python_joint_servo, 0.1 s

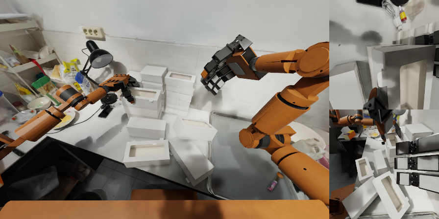R joints 164 -94 -89 -109 -6 117 40, 531 -176 466, -30 81 -51, -29 43 86, 41, tips -133 -53 131, -140 -100 130, -116 -126 127, -95 -154 115. L joints -142 -52 -42 89 -16 -23 128, 695 226 228, -25 -22 -94, 86 40 -32, 96, tips -129 43 141, -196 162 116, -166 186 119, -135 208 109. Torso joints 631. Base. Head 0 45. Camera 89 2 708, 72 -1 -70, 0 -100 0
right.servo_j([2.857, -1.644, -1.550, -1.897, -0.104, 2.034, 0.702])
right.gripper.move(0.041)
right.move_thumb(-0.133, -0.053, 0.131)
right.move_index(-0.140, -0.100, 0.130)
right.move_middle(-0.116, -0.126, 0.127)
right.move_ring(-0.095, -0.154, 0.115)
left.servo_j([-2.472, -0.899, -0.731, 1.554, -0.271, -0.397, 2.239])
left.gripper.move(0.096)
left.move_thumb(-0.129, 0.043, 0.141)
left.move_index(-0.196, 0.162, 0.116)
left.move_middle(-0.166, 0.186, 0.119)
left.move_ring(-0.135, 0.208, 0.109)
torso.move(0.631)
base.move(0.000, 0.000, 0.000)
head.move(0.000, 0.785)

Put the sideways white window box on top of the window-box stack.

right.gripper.move(0.040)
left.servo_j([-2.470, -0.900, -0.731, 1.553, -0.271, -0.398, 2.239])
left.gripper.move(0.115)
left.move_thumb(-0.130, 0.041, 0.142)
left.move_index(-0.210, 0.173, 0.111)
left.move_middle(-0.184, 0.202, 0.107)
left.move_ring(-0.153, 0.225, 0.098)
head.move(0.000, 0.784)
